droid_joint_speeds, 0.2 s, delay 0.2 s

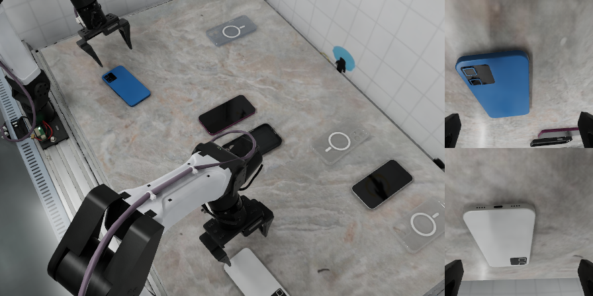R joints 23 88 54 -60 24 -71, 243 -283 65, 10 -42 -90, 99 10 6, 91. L joints 27 89 56 -61 25 -67, 242 349 69, 13 -42 -90, 99 12 9, 91. Camera 69 -465 832, 29 45 -85, 84 -54 0

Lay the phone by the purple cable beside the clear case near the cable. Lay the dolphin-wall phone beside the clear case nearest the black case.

[0.02, 0.03, -0.11, 0.11, 0.02, -0.02, 0.01, 0.03, 0.06, -0.09, 0.10, 0.00, -0.01, 0.01]
